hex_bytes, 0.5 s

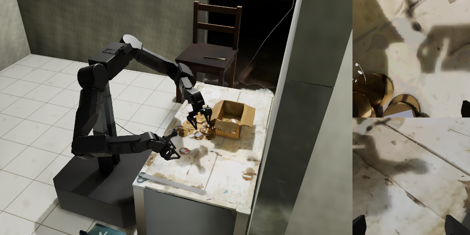R -2 1069 1255, 72 65 24, 31 0 -95, 67. L 148 1096 1526, 27 88 -39, -81 -2 -59, 91. Camera 1210, 0 56 83, 100 0 0

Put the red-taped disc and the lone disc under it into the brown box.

800800800800800800527706B3B9806E2829A59149
